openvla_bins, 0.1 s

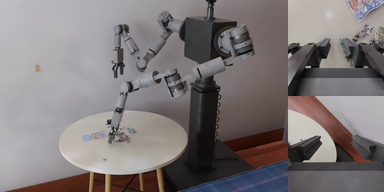R -189 -149 2325, 0 94 35, 42 -32 85, 74. L -193 258 1850, -26 88 38, 21 -34 92, 32. Camera 908, 0 -94 -34

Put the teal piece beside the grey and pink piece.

128 128 128 128 128 128 255 127 127 133 129 133 132 113
